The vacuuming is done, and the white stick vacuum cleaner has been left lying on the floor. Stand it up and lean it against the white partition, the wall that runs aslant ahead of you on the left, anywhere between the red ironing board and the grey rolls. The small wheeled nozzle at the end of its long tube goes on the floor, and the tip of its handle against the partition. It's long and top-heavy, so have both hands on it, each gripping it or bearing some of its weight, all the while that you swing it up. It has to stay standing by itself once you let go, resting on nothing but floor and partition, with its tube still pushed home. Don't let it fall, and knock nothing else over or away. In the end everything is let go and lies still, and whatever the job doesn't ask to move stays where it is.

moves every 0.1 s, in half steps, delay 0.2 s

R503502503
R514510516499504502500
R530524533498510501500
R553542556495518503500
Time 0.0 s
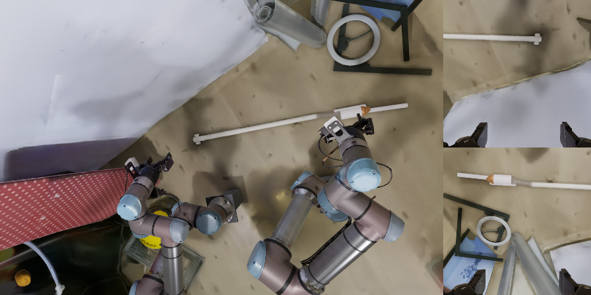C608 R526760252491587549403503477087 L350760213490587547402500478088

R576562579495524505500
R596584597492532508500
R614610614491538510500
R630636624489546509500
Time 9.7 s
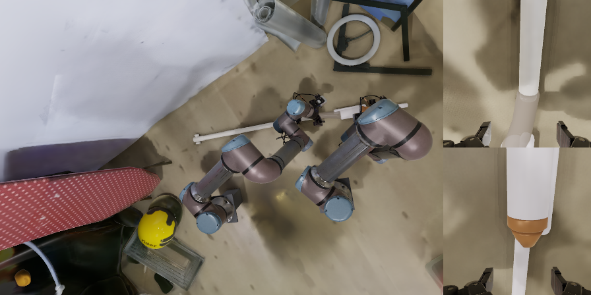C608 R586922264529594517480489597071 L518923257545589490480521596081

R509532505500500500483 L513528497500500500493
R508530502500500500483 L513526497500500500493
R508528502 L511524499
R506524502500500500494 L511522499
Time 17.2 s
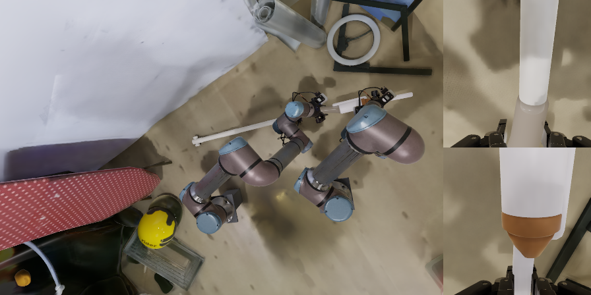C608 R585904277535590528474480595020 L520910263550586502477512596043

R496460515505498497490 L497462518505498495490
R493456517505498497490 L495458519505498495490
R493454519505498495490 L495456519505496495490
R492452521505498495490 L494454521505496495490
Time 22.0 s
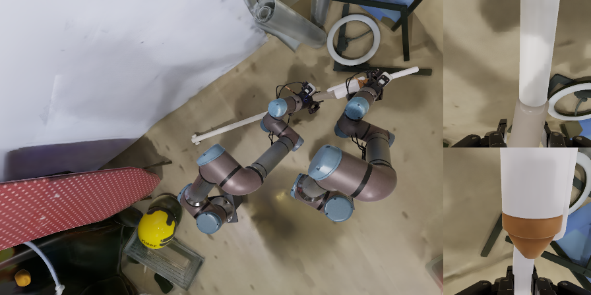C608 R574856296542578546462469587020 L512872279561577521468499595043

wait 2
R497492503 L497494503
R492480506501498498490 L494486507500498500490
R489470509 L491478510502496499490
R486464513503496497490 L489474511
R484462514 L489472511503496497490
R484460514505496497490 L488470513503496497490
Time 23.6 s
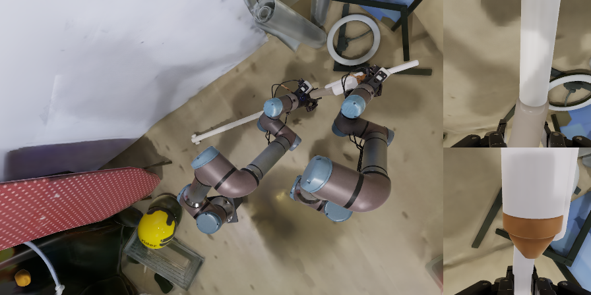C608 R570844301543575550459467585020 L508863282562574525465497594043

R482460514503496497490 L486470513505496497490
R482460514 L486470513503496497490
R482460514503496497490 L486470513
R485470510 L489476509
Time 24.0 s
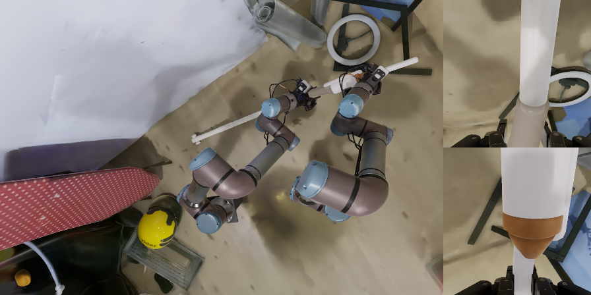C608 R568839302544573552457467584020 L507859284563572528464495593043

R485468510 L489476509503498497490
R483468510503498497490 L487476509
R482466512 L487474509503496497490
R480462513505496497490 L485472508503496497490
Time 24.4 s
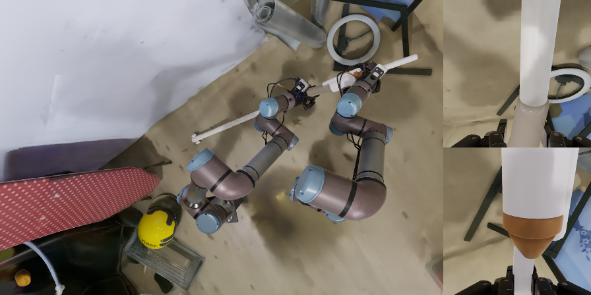C608 R566834304544572553455466583020 L505855285564571529463495593043

R480460513505496497490 L485470508503496497490
R480460513505496497490 L485470510503496497490
R480460513503496497490 L485470510503496497490
R480460513503496497490 L485470510503496497490
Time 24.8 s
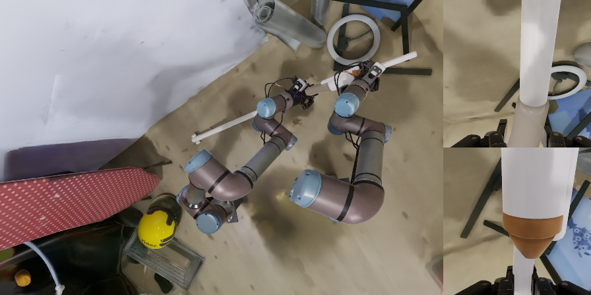C608 R563829306544571555454465582020 L504852286564570531462494592043

R485468510 L490478508
R483468510 L488478507503496497490
R483468510503498497490 L487476509
R480466511 L485474508503496497490
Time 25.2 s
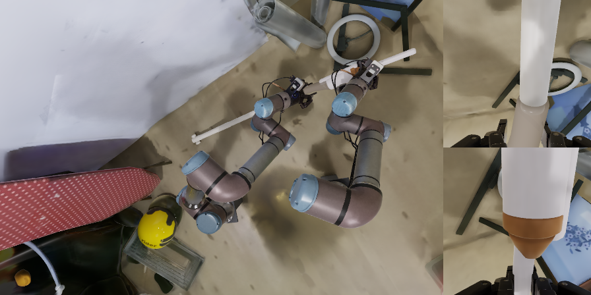C608 R561825307544569557452465580020 L502848287565568533460493592043

R478462511503496497490 L485472508
R478462513503496497490 L483472510503496497490
R478460513503496497490 L483470510503496497490
R476460512503496497490 L483470510503496497490
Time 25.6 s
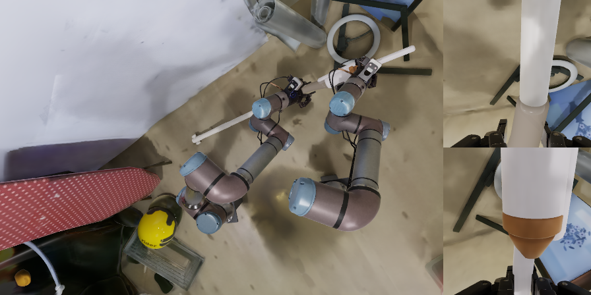C608 R559820308545568558451464580020 L500844288566567535459493591043

R476460512503496497490 L483470510503496497490
R483470510 L488478507
R481470509503496497490 L486478507502496499490
R481470509 L486478507502496499490
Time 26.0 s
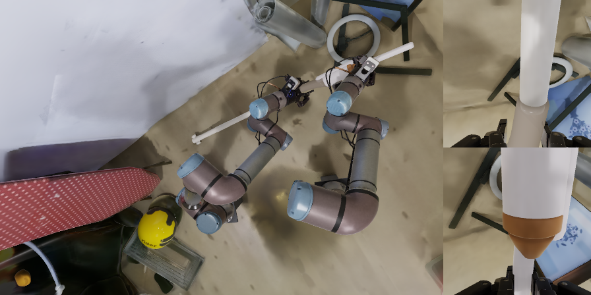C608 R556815310545566560449464578020 L498841289566565537458492590043

R479466509503496497490 L484476506503496497490
R477464510503496497490 L483474508503496497490
R477462510503496497490 L481472507503496497490
R475462510503496497490 L481472507503496497490
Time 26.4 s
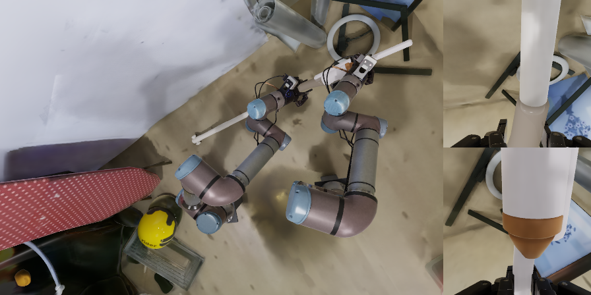C608 R554811311545565561448463577020 L497838290566564539456491590043

R474460512503496497490 L481472507503496497490
R474460512503496497490 L481470507503496497490
R481470509 L486478507
R481470509503496497490 L486478507502496499490
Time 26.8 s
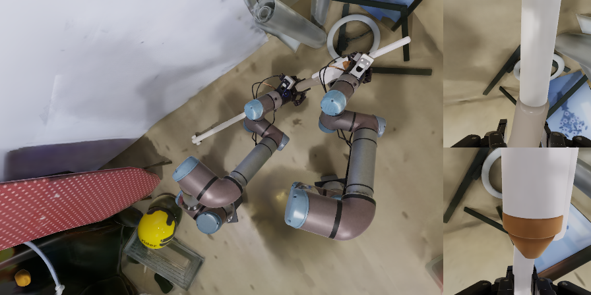C608 R551806312545563563446463576020 L494834291567563541455490589043

R479470507 L486478507502496499490
R477466508503496497490 L484476506503496497490
R475464508503496497490 L482474505503496497490
R473462509503496497490 L480474505503496497490
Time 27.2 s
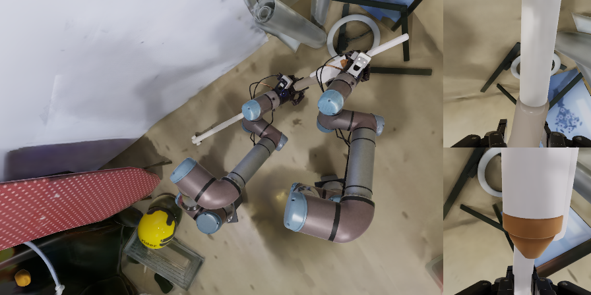C608 R549802313545562564445462574020 L493831292567561542454490588043

R473462509503496497490 L479472507503496497490
R473462509503496497490 L479472507503494497490
R473462509503496497490 L479472507503494497490
R479470509 L484480504
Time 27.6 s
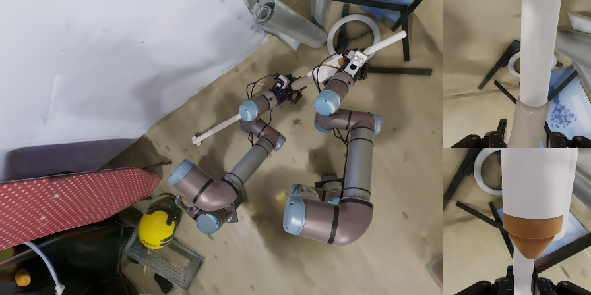C608 R546797314545560566443462573020 L490827292567560544452489587043

R479470509501496496490 L484480506
R477470508501496496490 L484480506502496499490
R475468508503496497490 L482476505
R473466507503496497490 L480476505503496497490
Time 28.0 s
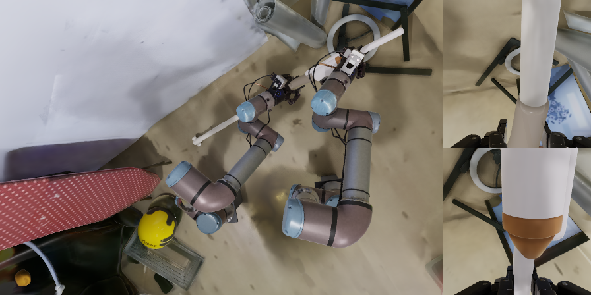C608 R543793316544559567442462572020 L488824293567558546451489586043

R473464507503496497490 L480474505503496497490
R471462509503496497490 L480474505503496497490
R471462509503496497490 L480474505503496497490
R471462509503494497490 L478472504503494497490
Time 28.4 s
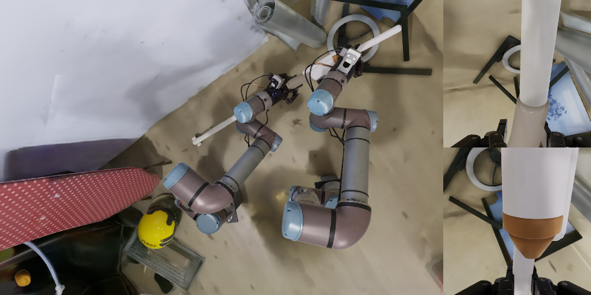C608 R540789316544557569440462570020 L486820293567557548449488585043

R478472506503496497490 L484480504
R478472506503496497490 L484480504
R478470506 L482480504501496496490
R473468507503496497490 L480478505
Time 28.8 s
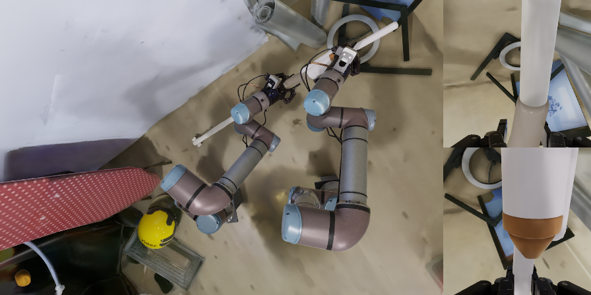C608 R536784317544556571438462569020 L484817294567555550448487584043

R471466507503496497490 L478476504503496497490
R471464507503494497490 L478474504503496497490
R471464509503494497490 L478474504503494497490
R471462509503494497490 L478472504503494497490
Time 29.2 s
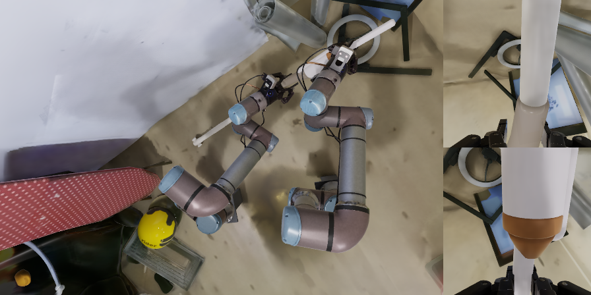C608 R533780318543554572437461567020 L481814294567554551446487583043

R469462508504496495490 L478474504503494497490
R476472506 L482480504
R476472506 L482480504
R476472506501496496490 L482480504502496499490
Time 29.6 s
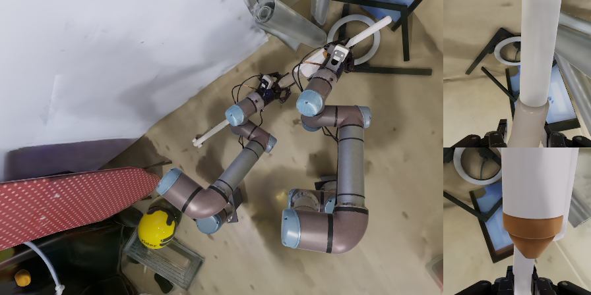C608 R530775319543552574435461565020 L479810295567552554444487582043

R474470505 L481478503
R471468507503494497490 L479478502503496497490
R469466506503494497490 L479476502503494497490
R467464506503494497490 L477476502503494497490
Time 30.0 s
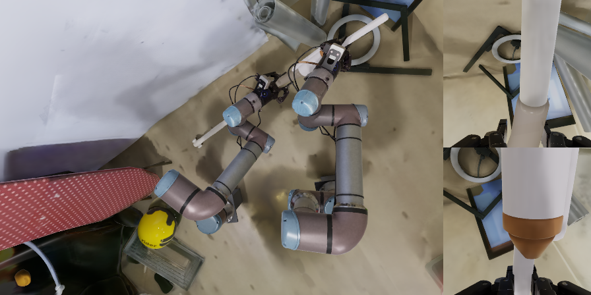C608 R527772320543551575434462564020 L476807295566551555443486581043

R467464506503494497490 L476476504503494497490
R467464506503496497490 L476474504503494497490
R476472506 L482482504
R474472505503496497490 L482482504
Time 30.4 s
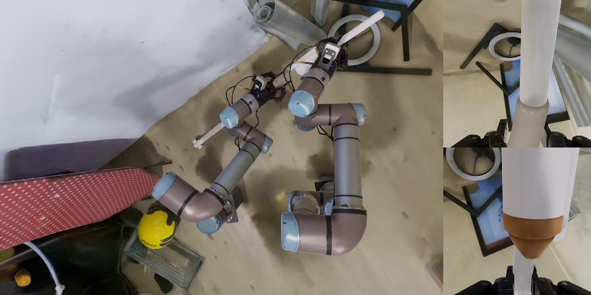C608 R523767320541550576432462562020 L474804295566549557441486580043

R474472505 L481482503501496498490
R472470505503496497490 L479480502501496496490
R469468506503494497490 L479478502503496497490
R467466506503494497490 L477478502503494497490
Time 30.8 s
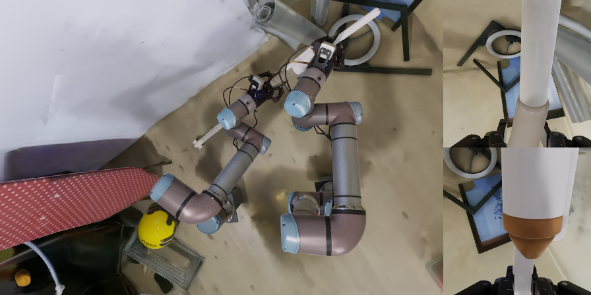C608 R520764321541548578430462561020 L471801295566547559440486579043

R467466506503494497490 L477476502503494497490
R467464506503494497490 L477476502503494497490
R467464506503496497490 L477476502503494497490
R474472503 L481482503
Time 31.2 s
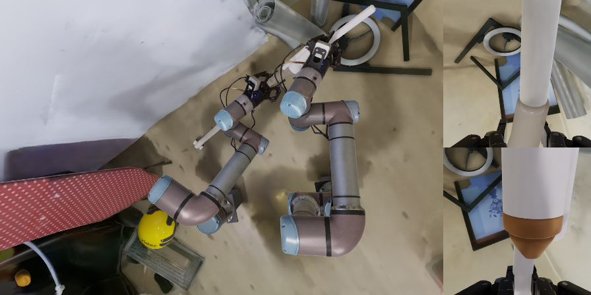C608 R516759322540546579429462558020 L469798296565545561438485577043

R474474503503496497490 L481482503
R474474505 L481482503501496498490
R470472504503496497490 L479480502501496498490
R467470506501494496490 L477480502501494496490
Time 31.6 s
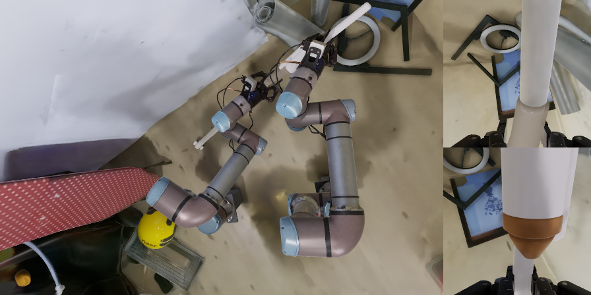C608 R513755322539545580427462557020 L466795296565543563437485576043

R467470506501494496490 L477480502501494496490
R465470507501494496490 L477478502503494497490
R465468507504494495490 L475478501503494497490
R465468507504494495490 L474478503503494497490
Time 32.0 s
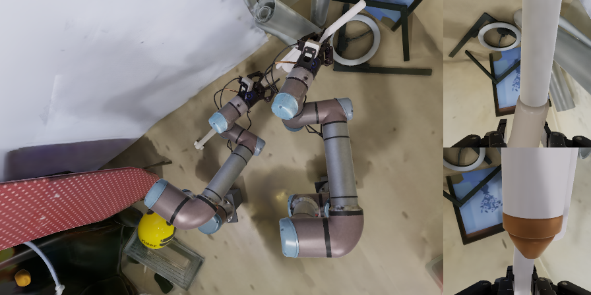C608 R509751322538543582426462555020 L464792296564542564435485574043

R474478505 L481484503
R474478505 L481484503
R474476505503496497490 L481484501502496499490
R472474505 L479482502502494499490
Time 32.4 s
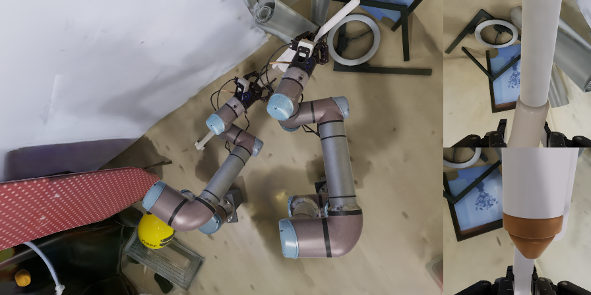C608 R505747323537541583424462553020 L461789296563540566433485573043

R467472506503496497490 L477480500502494499490
R467470506503494497490 L477478502503494497490
R465470505503494497490 L475478501503494497490
R465470505503494497490 L475478501503494497490
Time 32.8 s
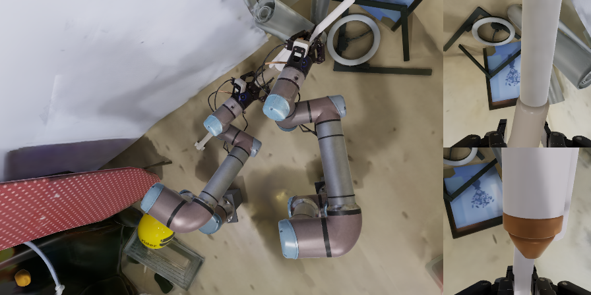C608 R501743323536540584423462551020 L458786296562538568432485571043

R465470505501494496490 L475478501501494496490
R472478505 L481484501
R472478505501496496490 L481484501501494498490
R472476505501496496490 L481484503
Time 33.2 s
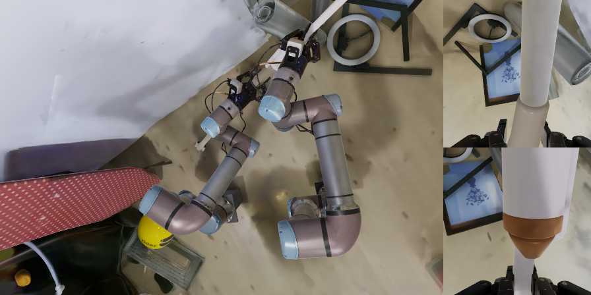C608 R497739323534538586421463548020 L455783296562536570430485570043

R469474506503494497490 L479482502502494499490
R465472505503494497490 L477482502503494497490
R465472505503494497490 L475482501503494497490
R464470505503494497490 L475480501503494497490
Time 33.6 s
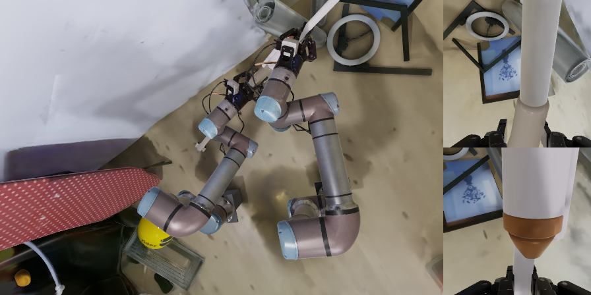C608 R494736324533537587419463547020 L453780296560535571428485568043

R464470505503494497490 L475480501503494497490
R464470505504494495490 L475480501503494497490
R472478505503496497490 L481486501
R472478505503496497490 L481486501501494498490
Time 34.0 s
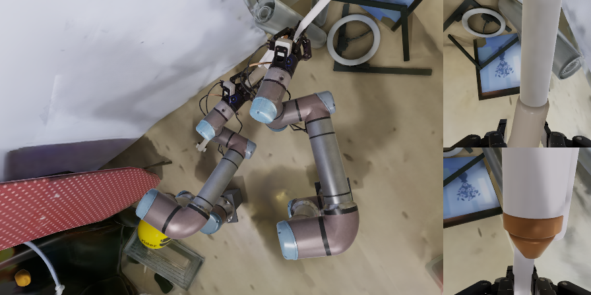C608 R490732324531535588418464544020 L450777296559533574427485566043

R472478505503496497490 L481484501501494498490
R469474506503494497490 L479482502501494498490
R465472505503494497490 L477482502501494498490
R464472505503494497490 L475482501503494497490
